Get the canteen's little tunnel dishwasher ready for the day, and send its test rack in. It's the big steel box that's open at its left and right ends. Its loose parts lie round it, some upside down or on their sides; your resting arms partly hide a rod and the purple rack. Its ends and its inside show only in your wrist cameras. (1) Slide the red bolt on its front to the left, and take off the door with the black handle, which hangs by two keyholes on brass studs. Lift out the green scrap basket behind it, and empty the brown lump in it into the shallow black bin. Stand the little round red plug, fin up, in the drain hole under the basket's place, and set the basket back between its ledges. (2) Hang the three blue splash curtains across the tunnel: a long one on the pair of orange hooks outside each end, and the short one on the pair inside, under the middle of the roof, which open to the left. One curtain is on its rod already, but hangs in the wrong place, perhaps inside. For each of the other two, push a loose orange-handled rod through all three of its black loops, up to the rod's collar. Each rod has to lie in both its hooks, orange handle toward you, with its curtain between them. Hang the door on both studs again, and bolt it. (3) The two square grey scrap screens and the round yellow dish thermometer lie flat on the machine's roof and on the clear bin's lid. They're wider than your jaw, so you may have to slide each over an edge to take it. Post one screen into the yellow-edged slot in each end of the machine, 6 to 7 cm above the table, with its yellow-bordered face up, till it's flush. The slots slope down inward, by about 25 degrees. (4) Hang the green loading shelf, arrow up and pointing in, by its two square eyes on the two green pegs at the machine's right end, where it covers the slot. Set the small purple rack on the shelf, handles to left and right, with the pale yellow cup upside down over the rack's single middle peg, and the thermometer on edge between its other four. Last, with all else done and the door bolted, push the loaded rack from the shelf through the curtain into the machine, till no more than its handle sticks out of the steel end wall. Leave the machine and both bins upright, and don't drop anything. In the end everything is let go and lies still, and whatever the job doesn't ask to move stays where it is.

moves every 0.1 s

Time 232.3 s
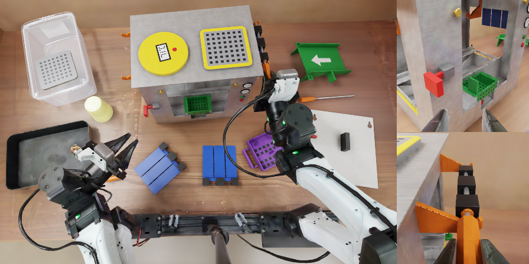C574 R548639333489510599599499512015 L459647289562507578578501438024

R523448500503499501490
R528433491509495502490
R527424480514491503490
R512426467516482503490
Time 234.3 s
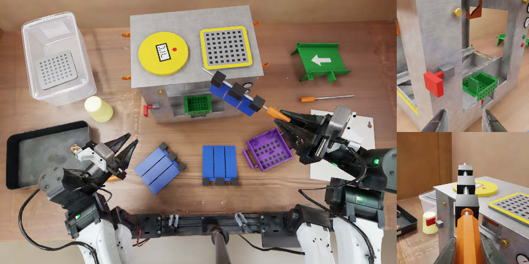C574 R542611290414494551552498586016 L459647289562507578578501438024

R481533486499492498490
R479541486498492498490
R482543490499496498490
R484544495499500498490
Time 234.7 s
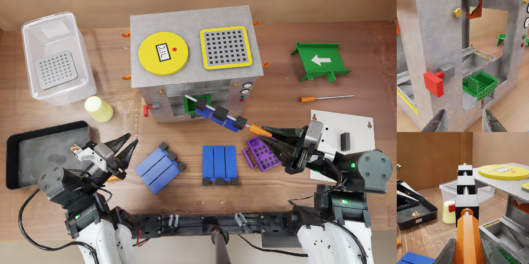C574 R535623284409497542542500591016 L459647289562507578578501438024

R488540498500503498490
R489540502501506497490
R488540504501508497490
R490537505501509497490
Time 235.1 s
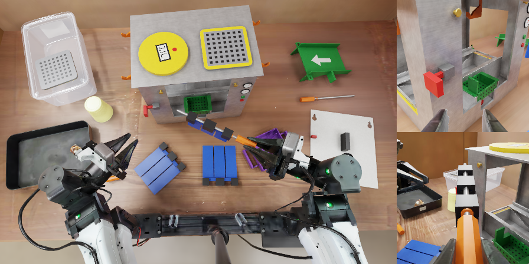C574 R530636282409500542542501591016 L459647289562507578578501438024

R488536509500513497490
R485536512500517498490
R491527513500516498490
R498523518498518498490
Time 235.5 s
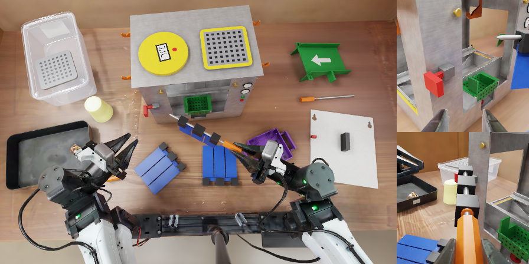C574 R523644283412501548548500588016 L459647289562507578578501438024

R500517518499517499490
R498514514500514499490
R499513513498513499490
R501509512499511499490
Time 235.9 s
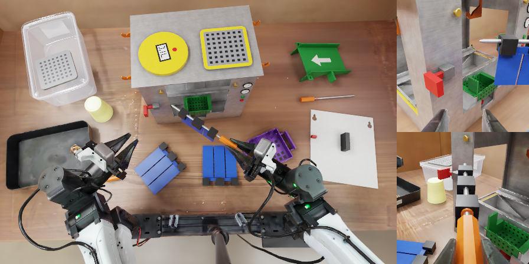C574 R521647286418502557557500582016 L459647289562507578578501438024

R500506511499510500490
R499505510500509500490
R498504509500509501490
R499503509500509501490
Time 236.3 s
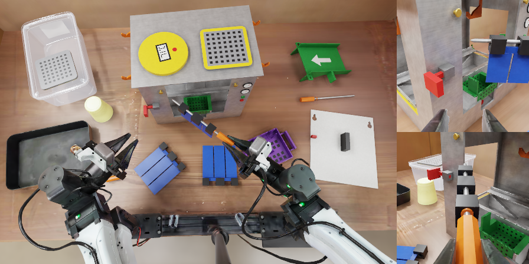C574 R520648288421502561561499579016 L459647289562507578578501438024

R499503509499509501490
R499500509499509501490
R498497509500508502490
R497493511501509503490
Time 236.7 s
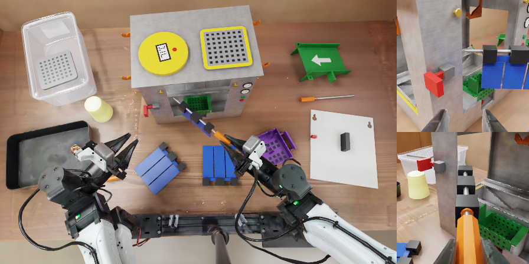C574 R518651290425506566566500575016 L459647289562507578578501438024

R496490511502509503490
R496490512502509503490
R496488512502509504490
R495489512502509504490
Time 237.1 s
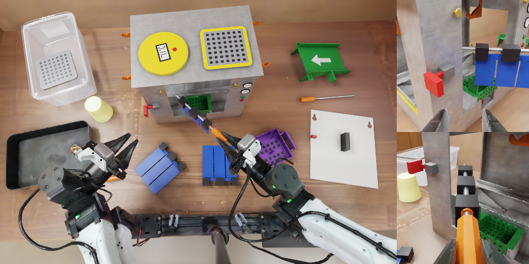C574 R516652292429506570570499571016 L459647289562507578578501438024

R495489512501509504490
R494490513501511503490
R492489514501513504490
R490489516502516504490
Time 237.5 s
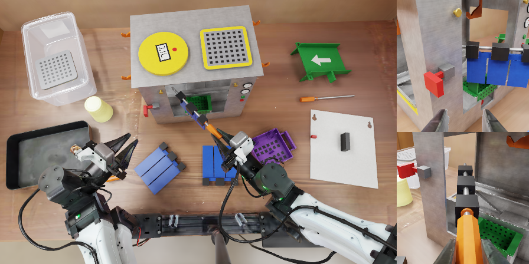C574 R512651295434506575575498566016 L459647289562507578578501438024

R490490517501520504490
R491492519501522504490
R492491520501524504490
R488492522501526504490
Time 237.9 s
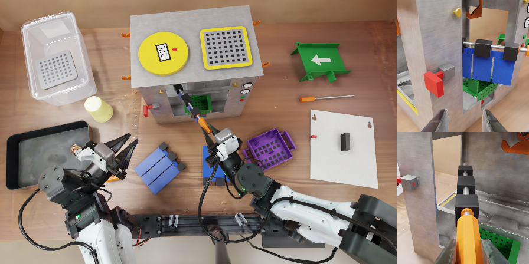C574 R505651299447506585585497553016 L459647289562507578578501438024

R484492522501527505490
R480492523501528505490
R479493523500530505490
R485489529500526505490
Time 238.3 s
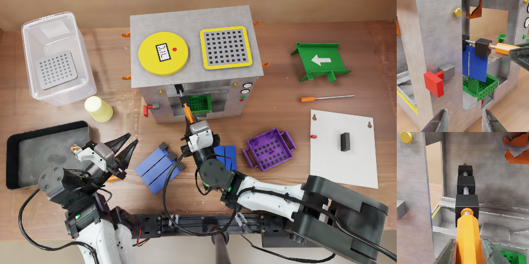C574 R494650306468505595595497532016 L459647289562507578578501438024

R492487534500523504490
R500488527501516504490
R500487528501512504490
R500490529501509503490
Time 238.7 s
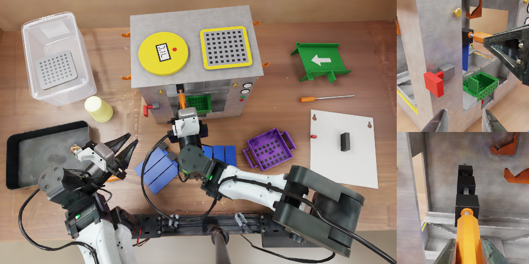C574 R491646315482504598598498518016 L459647289562507578578501438024

R497489529501508503490
R498492520500505503490
R503483519500503502490
R507471523501503503490
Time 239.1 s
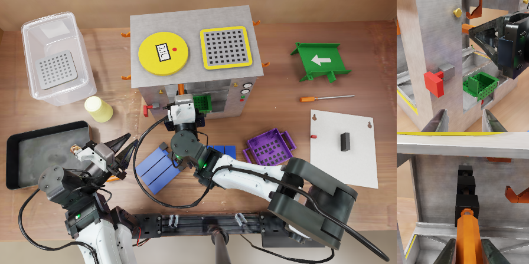C574 R490644323487506599599495513016 L459647289562507578578501438024

R506471519502502504490
R503473510503500506490
R501479502503499506490
R500482500503499506490
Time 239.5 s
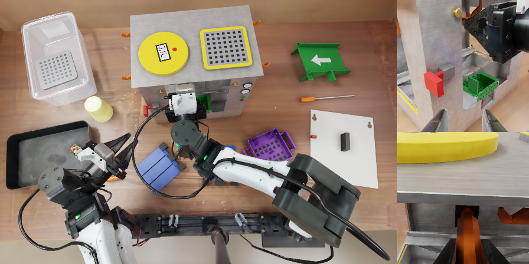C574 R491642326489506599599495512016 L459647289562507578578501438024

R500482499503500506490
R501482499503500505490
R501483500502500505490
R501487500502500504490
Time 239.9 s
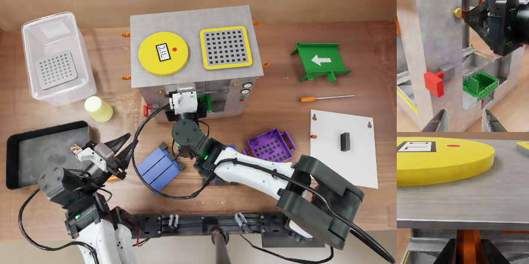C574 R492638326488504599599498512016 L459647289562507578578501438024

R500493500
hold
R500502500
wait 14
R503502500
R506502500
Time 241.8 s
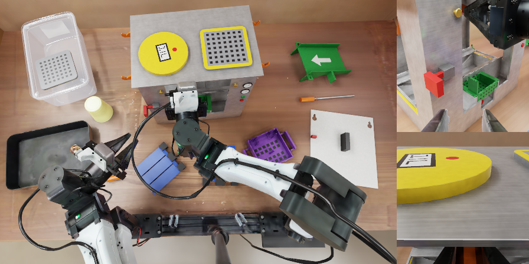C574 R491637326488503599599500512016 L459647289562507578578501438024

R509502501
R512502500
R513502499
R511500499
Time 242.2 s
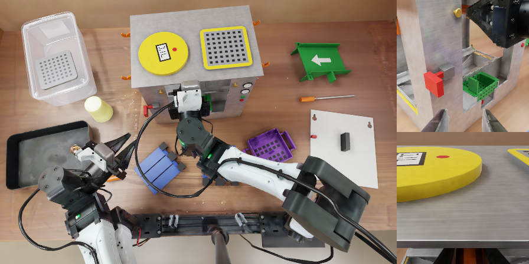C574 R494637327488503599599500512016 L459647289562507578578501438024

R511500499
R512501499
R513501499
R513501499
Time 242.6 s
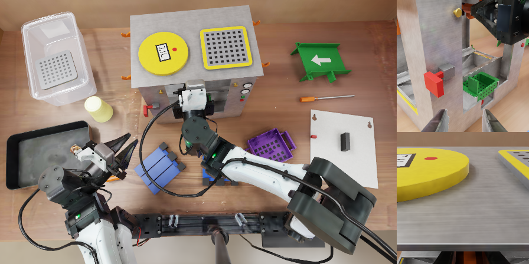C574 R496637327488503599599500512016 L459647289562507578578501438024

R513501499
R511502498
R510503498
R510504498
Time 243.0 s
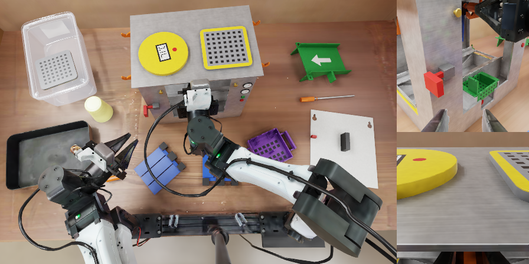C574 R499637328488503599599500512016 L459647289562507578578501438024

R508506498498500500490
R504508497
R503510498497500500490
R503513498496500498490
